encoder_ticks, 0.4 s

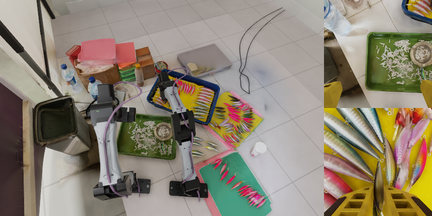R joints 17 136 121 -56 15 8, 527 -31 80, 38 -15 -91, 8 -98 20, 12. L joints 14 76 97 -84 5 12, 267 199 308, 45 2 -89, 1 -100 -1, 94. Camera -84 -6 994, 50 2 -87, 6 -100 1
2245,3595,3423,1415,2217,2139,12,2205,2915,3151,1090,2109,2184,94

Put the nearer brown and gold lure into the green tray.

2247,3598,3521,1314,2218,2146,7,2205,2915,3151,1090,2109,2184,94
